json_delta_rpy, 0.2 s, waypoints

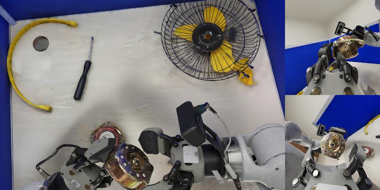R 219 80 333, 3 100 -4, 72 -5 -69, 116. L 246 120 335, 41 -72 56, -74 -62 -26, 4. Camera 238 70 908, 18 -2 -98, -10 -100 0

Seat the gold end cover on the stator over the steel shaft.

{"right": {"position": {"x": -0.7, "y": 6.7, "z": -0.9}, "rotation": {"roll": 0.3, "pitch": 0.0, "yaw": -0.3}, "grip": 0.96}, "left": {"position": {"x": 0.0, "y": 0.2, "z": -0.3}, "rotation": {"roll": -0.7, "pitch": 0.1, "yaw": -0.3}, "grip": 0.00}}
